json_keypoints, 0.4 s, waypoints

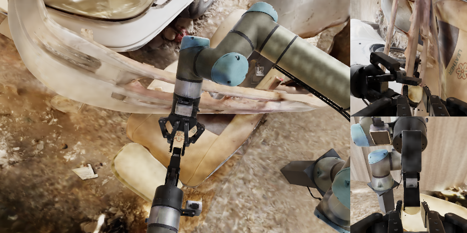R 438 143 687, -61 61 -50, 71 71 0, 32. L 425 155 692, 61 -61 -51, -36 36 -86, 25. Camera 407 172 1433, 15 -10 -98, -57 -82 0
{"right": {"points": [511.5, 69.3, 746.9, 419.6, 124.7, 687.5, 456.2, 161.1, 687.3]}, "left": {"points": [351.8, 228.3, 752.8, 417.0, 163.1, 672.7, 433.1, 147.1, 711.5]}}

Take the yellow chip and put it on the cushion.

{"right": {"points": [511.6, 69.2, 746.7, 430.7, 135.8, 687.4, 445.0, 150.1, 687.3]}, "left": {"points": [352.0, 228.5, 752.7, 413.4, 166.9, 663.8, 436.9, 143.5, 720.5]}}
